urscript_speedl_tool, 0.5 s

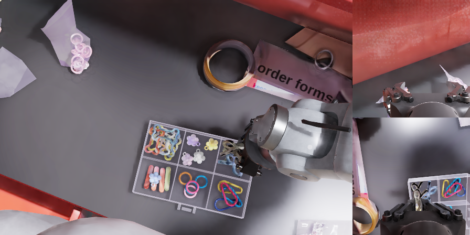R 110 1009 152, -18 98 13, -32 6 -94, 13. L -369 848 340, 55 59 59, 71 5 -70, 89. Camera 1052, 0 98 20, 100 0 0

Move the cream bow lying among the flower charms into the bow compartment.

speedl(in_tool([0.004, -0.002, 0.013, 0.01, -0.01, -0.01]), a=5) # right
rq_move(255) # right
speedl(in_tool([0.000, 0.000, 0.000, 0.00, 0.00, 0.00]), a=5) # left
rq_move(0) # left
